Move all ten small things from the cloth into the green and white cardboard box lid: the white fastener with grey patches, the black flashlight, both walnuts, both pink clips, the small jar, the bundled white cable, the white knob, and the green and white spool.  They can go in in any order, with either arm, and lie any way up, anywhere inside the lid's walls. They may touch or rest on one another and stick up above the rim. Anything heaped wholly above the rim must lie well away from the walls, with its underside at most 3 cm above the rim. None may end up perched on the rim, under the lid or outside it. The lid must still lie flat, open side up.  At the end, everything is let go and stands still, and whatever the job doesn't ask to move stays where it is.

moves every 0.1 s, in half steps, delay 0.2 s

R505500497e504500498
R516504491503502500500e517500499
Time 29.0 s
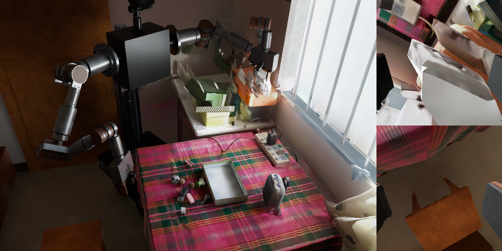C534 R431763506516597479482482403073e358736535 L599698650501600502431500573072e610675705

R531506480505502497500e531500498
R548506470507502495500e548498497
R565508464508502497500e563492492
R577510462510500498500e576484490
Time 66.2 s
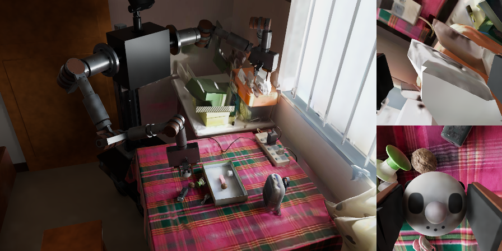C534 R499764530515599494402514485045e417721546 L599698650501600502431500573072e610675705

R602500467475460477500e517484505
R599496468472460478500e517484505
R593490468470464479500e516486503
R586488470469466480500e516486503
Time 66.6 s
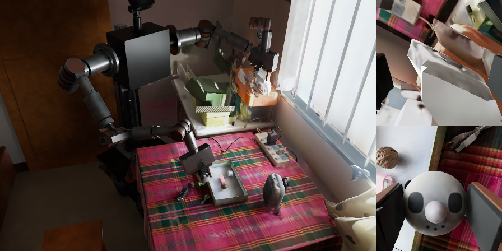C534 R521765523535592485415525453045e421718547 L599698650501600502431500573072e610675705

R581484473469466480500e514486505
R569482476471470485500e513488504
R557484481472476489500e513486504
R546484485477482490500e510490504
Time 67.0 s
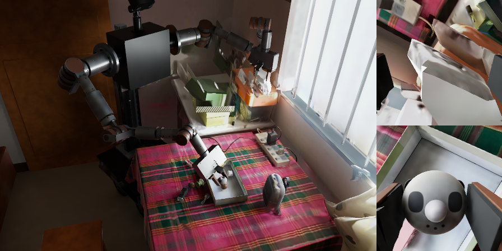C534 R539762516554581476435522428045e424715548 L599698650501600502431500573072e610675705

R532488488483486492500e506494503
R518492495490492496500e504496501
R505498497e503498500
hold
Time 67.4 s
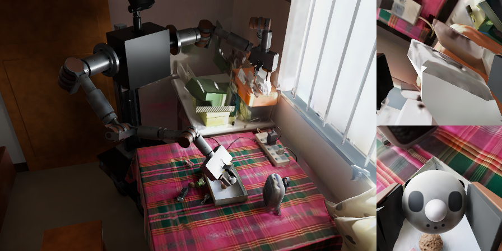C534 R548759513562573471446514417045e426713548 L599698650501600502431500573072e610675705

hold
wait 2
R504512501
R507522501
R507526504
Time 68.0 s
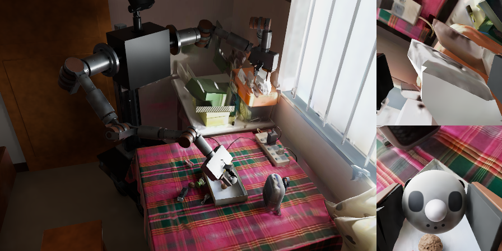C534 R548759513563572471446513417045e426713549 L599698650501600502431500573072e610675705

R509526502
R509528502
R506522503
R503522503
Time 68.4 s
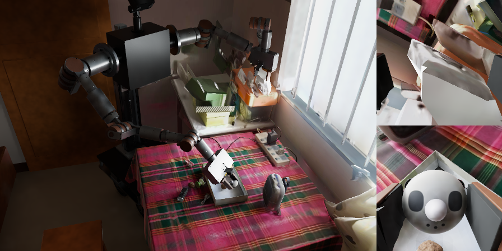C534 R550765513563572471446513417045e428712550 L599698650501600502431500573072e610675705

R503526503
R502528504
R502528504
R502528504
